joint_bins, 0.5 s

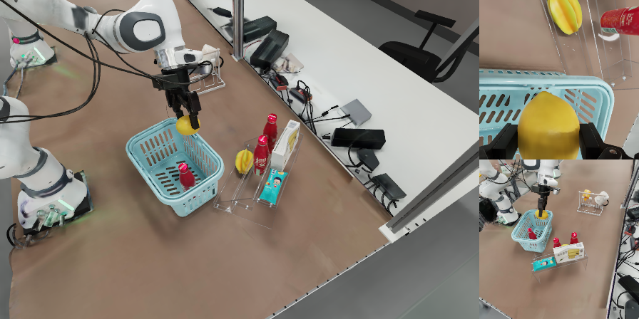R joints -10 -7 9 -132 -29 117 -1, 467 -111 259, -8 -43 -90, 29 -87 40, 58. Camera 308 -719 891, 30 52 -80, 87 -50 0

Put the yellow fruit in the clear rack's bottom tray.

144 198 130 204 101 75 118 74
